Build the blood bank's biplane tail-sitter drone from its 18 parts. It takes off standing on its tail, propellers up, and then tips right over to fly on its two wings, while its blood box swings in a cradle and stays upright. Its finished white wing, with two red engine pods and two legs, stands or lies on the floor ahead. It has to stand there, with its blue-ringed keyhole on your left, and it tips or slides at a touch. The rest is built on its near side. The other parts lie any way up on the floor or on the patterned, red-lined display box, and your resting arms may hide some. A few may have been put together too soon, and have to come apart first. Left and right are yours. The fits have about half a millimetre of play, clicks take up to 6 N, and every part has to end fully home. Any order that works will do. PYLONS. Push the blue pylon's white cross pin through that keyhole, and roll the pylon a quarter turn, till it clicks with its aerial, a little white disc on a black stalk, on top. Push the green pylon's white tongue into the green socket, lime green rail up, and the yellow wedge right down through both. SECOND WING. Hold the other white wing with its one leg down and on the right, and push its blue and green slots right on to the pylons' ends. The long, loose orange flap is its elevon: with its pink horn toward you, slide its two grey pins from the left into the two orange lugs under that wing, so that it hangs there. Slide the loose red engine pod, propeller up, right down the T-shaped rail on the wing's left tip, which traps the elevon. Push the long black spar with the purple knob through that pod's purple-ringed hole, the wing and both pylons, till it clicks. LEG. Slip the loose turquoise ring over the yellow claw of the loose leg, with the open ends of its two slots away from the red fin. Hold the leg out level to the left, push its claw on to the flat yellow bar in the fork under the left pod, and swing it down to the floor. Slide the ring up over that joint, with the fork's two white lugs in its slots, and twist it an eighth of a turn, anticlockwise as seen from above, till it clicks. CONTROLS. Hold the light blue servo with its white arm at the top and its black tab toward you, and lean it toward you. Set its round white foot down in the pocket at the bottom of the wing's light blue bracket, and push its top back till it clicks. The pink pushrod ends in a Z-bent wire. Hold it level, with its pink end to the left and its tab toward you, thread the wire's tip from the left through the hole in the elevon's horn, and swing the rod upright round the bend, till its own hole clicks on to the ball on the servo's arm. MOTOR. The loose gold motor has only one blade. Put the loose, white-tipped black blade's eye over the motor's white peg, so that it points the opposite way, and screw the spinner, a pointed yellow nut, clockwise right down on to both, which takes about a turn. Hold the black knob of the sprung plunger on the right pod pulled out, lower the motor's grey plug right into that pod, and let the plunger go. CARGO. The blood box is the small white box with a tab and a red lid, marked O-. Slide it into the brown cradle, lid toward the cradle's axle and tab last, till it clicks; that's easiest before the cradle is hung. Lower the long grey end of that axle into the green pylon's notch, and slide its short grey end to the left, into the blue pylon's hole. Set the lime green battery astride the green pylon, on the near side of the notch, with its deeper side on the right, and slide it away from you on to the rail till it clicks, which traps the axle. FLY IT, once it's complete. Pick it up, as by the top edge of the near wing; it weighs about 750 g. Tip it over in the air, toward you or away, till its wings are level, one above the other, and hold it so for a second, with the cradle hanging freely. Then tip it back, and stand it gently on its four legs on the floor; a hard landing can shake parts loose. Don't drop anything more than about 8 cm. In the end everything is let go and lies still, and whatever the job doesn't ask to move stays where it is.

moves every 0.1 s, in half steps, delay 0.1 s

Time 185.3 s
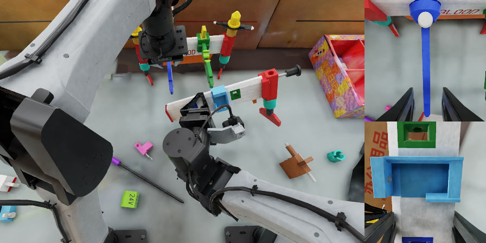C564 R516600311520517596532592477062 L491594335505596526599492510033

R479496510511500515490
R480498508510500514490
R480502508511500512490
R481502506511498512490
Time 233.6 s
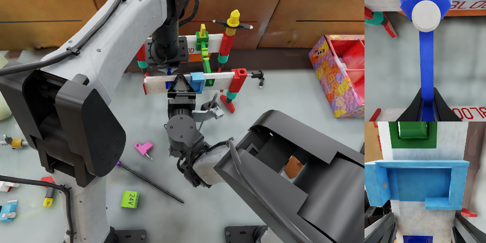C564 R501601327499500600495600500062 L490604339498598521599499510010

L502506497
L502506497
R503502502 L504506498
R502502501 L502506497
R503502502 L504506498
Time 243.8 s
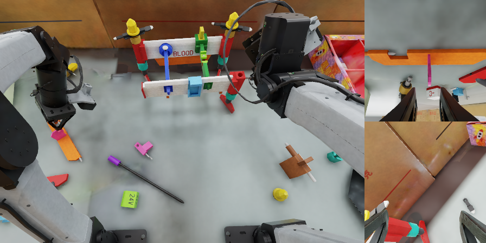C564 R559587346535541584564555446082 L407623303461586468565501424028

R522486510 L503496500
R521488508498502496500 L503496500
R521490508 L503496500
R521488508501500496500 L503496500
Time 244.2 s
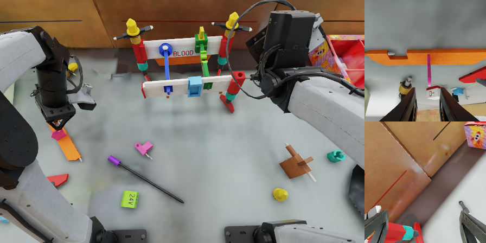C564 R562588347536544582565551444082 L407623303461586467565500424028

R521486508501500496500
R516482509
R510482507
R505478506
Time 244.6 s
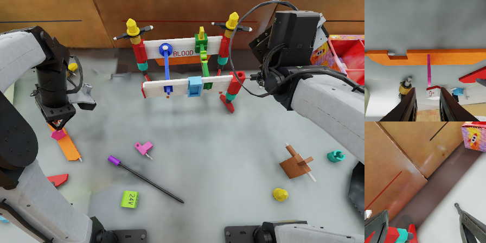C564 R564589348536545581567549443082 L407623303461586467565500424028

R505478506
R505478506506502499500
R505478506507502500500
R507480505504502501500
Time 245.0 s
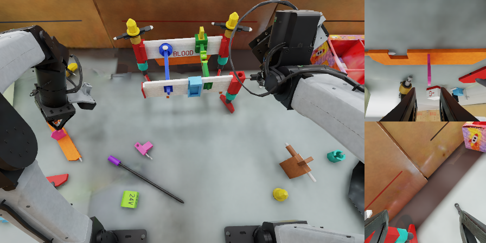C564 R564589348536545582567548444082 L407623303461586468565501424028

R506486502
R503490502
R500496500
hold
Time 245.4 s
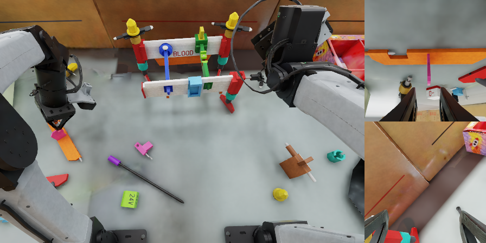C564 R565587349536544582567549444082 L407623303461586468565501424028

hold
L495516494
L489530488497500500500
L485538487
L479536495
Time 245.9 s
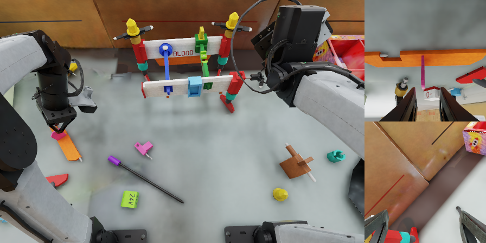C564 R565587349537544582567549444082 L408625300462586466565498424028

L477534501
L481524506505502503500
L480522508505502503500
L481520506
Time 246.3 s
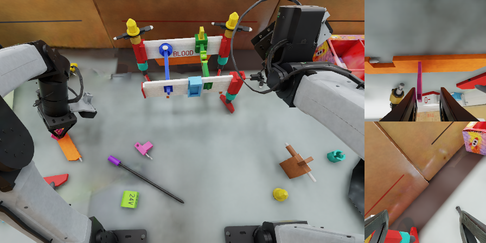C564 R565587349537544582567549444082 L406629299463586465566498425028

L481522503
L482524502
L481524503
L482520505
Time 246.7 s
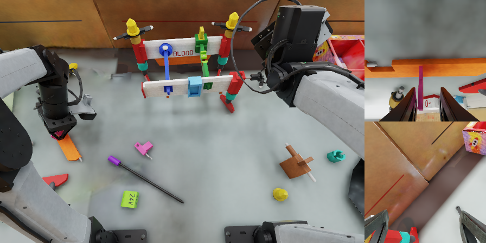C564 R565587349537544582567549444082 L405631298463586466566499425028

L484516506500502503478
L487514505500502503478
L488512504500502503491
L489512502
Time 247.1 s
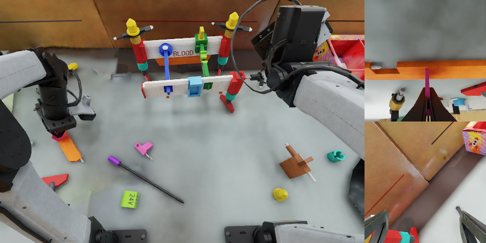C564 R565587349537544582567549444082 L405632298463587467566500425004

L489512502
L489512502
L491512503499502502496
L493510503
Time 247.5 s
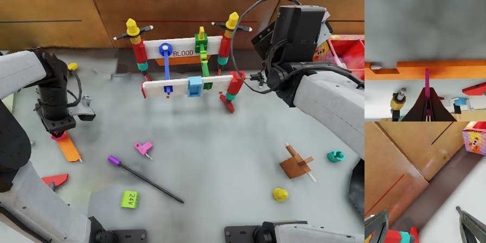C564 R565587349537544582567549444082 L404632298462586467565500424004

L496510502
L496510502
L499510502
L499510502
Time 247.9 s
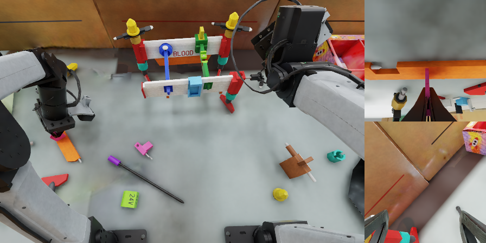C564 R565587349537544582567549444082 L403632298461586467564500423004

L499510502
L499510502
L500510500
L500510500
L500510500
L500510500
L500510500
L500510500
L500510500
L500510500
L500510500
L500510500
R484502506494494498460 L501492498
R469506513486486495460 L501476498
R453510518476478493472 L516458511507500507497
R438524523465470490491 L531440522516500516497
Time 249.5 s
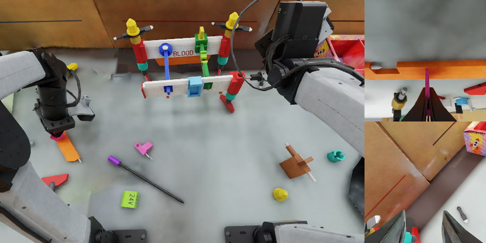C564 R564585349536545582567549444041 L403632298461586467564500423004

R427546517455464488495 L550426533528498527497
R425560509449462486500 L566414541540498533497
R425564499447460485500 L573410539546496535497
R426560495447460485500 L569414534550492533497
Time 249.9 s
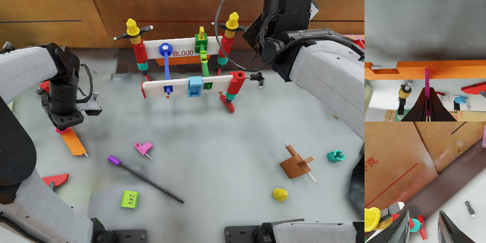C564 R554583354526554580577538449034 L410627303452584477562515423004

R428558488449458486500 L565418529554488531497
R429558482449458486500 L564420523557488527497
R434558476450460487500 L565420519559488524497
R436556473453462487500 L566420517561488521497
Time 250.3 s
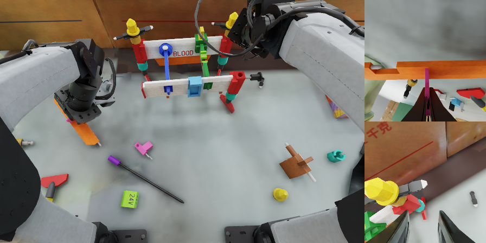C564 R543585355516567573587524458034 L422619307440580496559540430004

R439554469455462488500 L566420514565488516497
R441552466455462488500 L565422511567488513497
R443550463454464490500 L564422506568490508497
R444550458455464491500 L563422505567490505497
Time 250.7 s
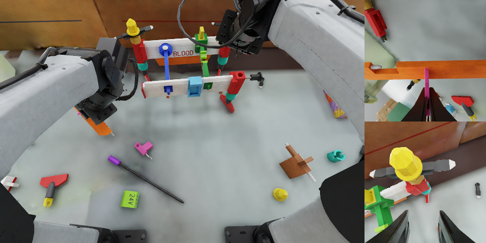C564 R534587352509577564594514470034 L433612309435574515556561444004

R444548454455464491500 L560424501568490501497
R448548449455464491500 L560426498568490496497
R449544447455464491500 L559428492569492492497
R448544445455464491500 L556426490568492489497
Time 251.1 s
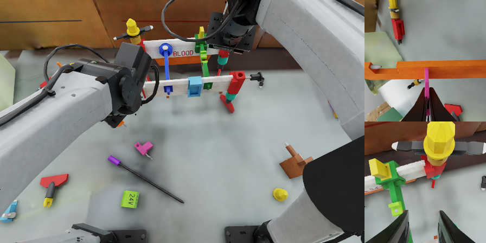C564 R526588348503585553598507483034 L443605309434567534556574463004

R452542440454462492500 L554428489569492485497
R454542436454462492500 L552428488569492482497
R462540439457468492500 L546472490556490476497
R468540444461472493500 L541510494543488469497
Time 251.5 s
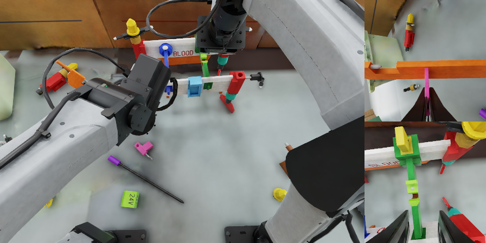C564 R518588343499591541600502498034 L452599307438559551561577485004

R478540455467480494500 L526518498530488475497
R487540466473486496500 L529526501525490471497
R492536477480490498500 L534530504522492469497
R493534483484492499500 L536540501517494468497
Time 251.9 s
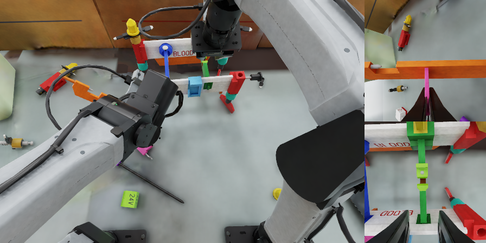C564 R516589338498594533600500505034 L455605306441559554569572497004

R492532487486494500500 L532526503514496476497
R492532487486494500500 L532516503514496476497
R494530488487494498500 L529510503513498478497
R496522492491496499500 L527512499512498479497
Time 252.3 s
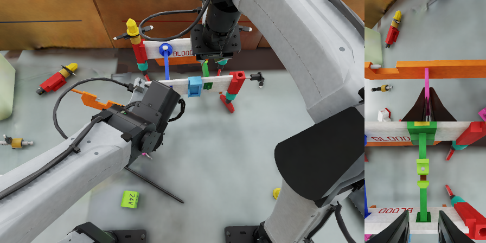C564 R515591337498595530600500507034 L457612305444563555575566501004

R496512495 L526512498510498482497
R500504497 L524508500509498484497
L524504500509500484497
L523504499509500484497
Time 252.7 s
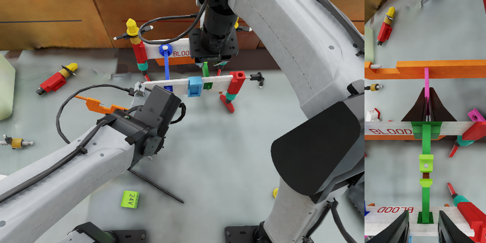C564 R515593337498596527600500508034 L458615305447565555579562504004

L523504499509500484497
L522500500509500487497
L520494502508500489497
R500496500 L518490503506502492497
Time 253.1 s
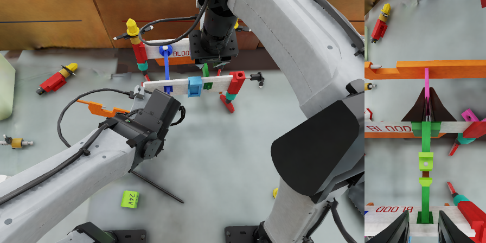C564 R515594336498597526600500508034 L459618304449566555581558505004

R500496500 L516488501506502492497
R499496502 L516486501506502495497
R499494502 L514486500506502495497
R499494502 L512486501506500495497
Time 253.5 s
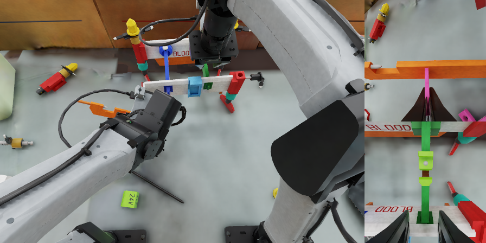C564 R515594336498597526600500508034 L460618305450566555582557505004

R499494502 L506486502505500496497
R499494502 L504488501
R499494502 L503490502
R499494502 L502494501
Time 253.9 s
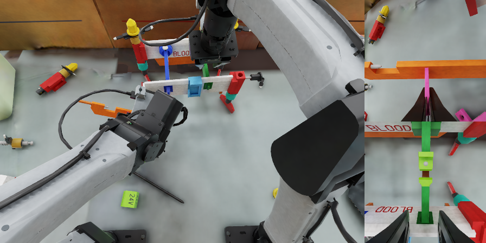C564 R515594336498597526600500508034 L461617305451566557583556506004

R499494502 L502496501
R499494502 L502496501
R499496502 L500496503
R502496501 L500496503
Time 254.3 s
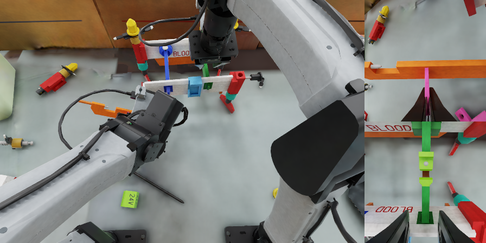C564 R515594336498597526600500508034 L461617304451566557583556506004

R502496501
R502496501 L520506509507500490497
R500496500 L539516517515500481497
R500496500 L558522526521500473497
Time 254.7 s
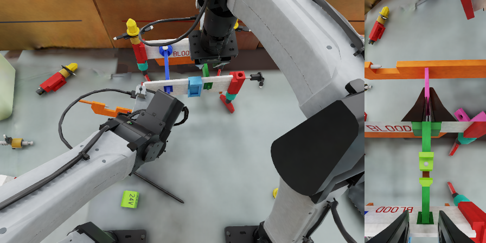C564 R515594336498597526600500508034 L462617305453566558584554507004

R500496500 L564530530523500470497
R500496500 L560534525521500470497
R500496500 L558534521519500469497
L553530518518500471497
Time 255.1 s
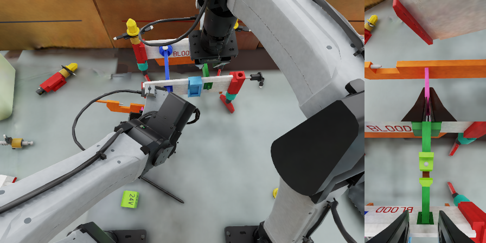C564 R515594336498597526600500508034 L472618309462565566590541511004

R500496500 L550530516517500473497
L542528513513500478497
L536528511511502481497
L532526510510502482497
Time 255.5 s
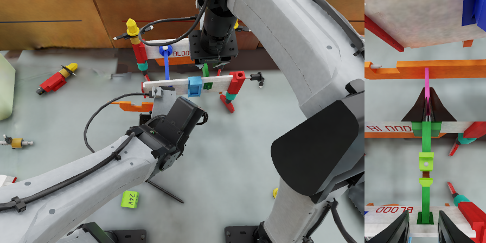C564 R515594336498596526600500508034 L480620312471563572595528513004

L530528509509504484497
L530528509509504484497
L531526507508504486497
L531524507508506486497
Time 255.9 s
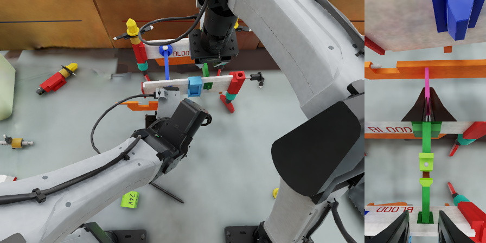C564 R515593336498596527600500508034 L485621313477561576597520513004

L531524507508506486497
L530524506508506486497
L528524505508506486497
L529524503508506486497
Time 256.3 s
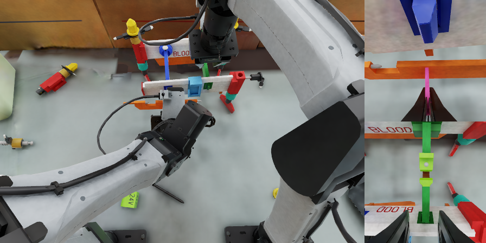C564 R515593336498596527600500508034 L489622315482560578598514512004

L529522503508506486497
L529518503509504487497
L529514503510504490497
L527510504513502492497
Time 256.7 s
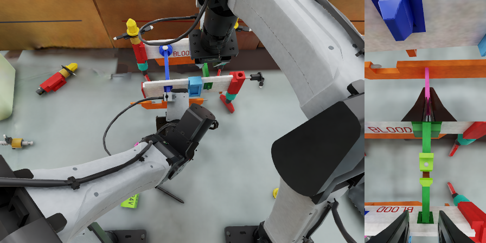C564 R515593336498596527600500508034 L494623316489557582599506510004

L522508503513500495497
L518506503515498496497
L515502503517496497497
L507494507514496498497
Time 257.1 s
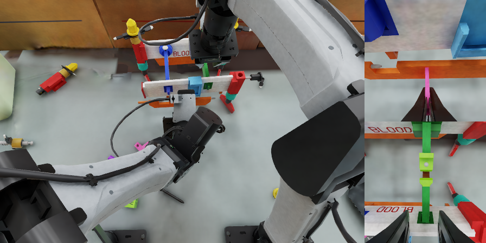C564 R515593336498596527600500508034 L500622316493552585600501508004

L500488514510496500497
L493484517507496500497
L493480520506496502497
L495482518504496501497
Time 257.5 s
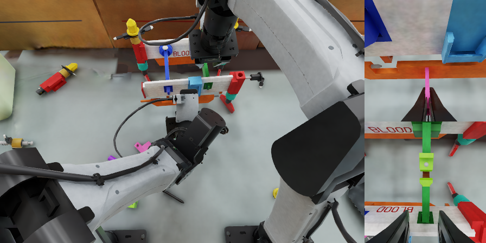C564 R515593336498596527600500508034 L501620317494549587600499508004

L491488513
L489494509
L489494509
L489494509
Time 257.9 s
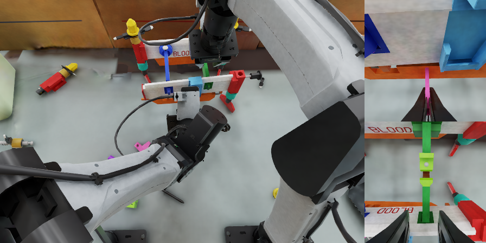C564 R515593336498596527600500508034 L502619318493549587600499508004

L489494509
L489494509
L491494509
L499494504
L504496501
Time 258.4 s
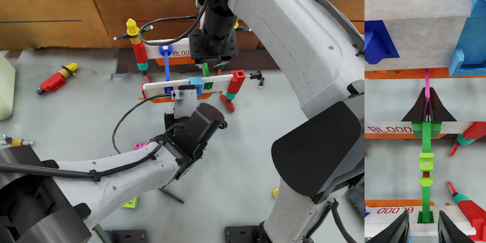C564 R515593336498596527600500508034 L500619319491548587599500510004

L506498499
L506500499
L504502498
hold
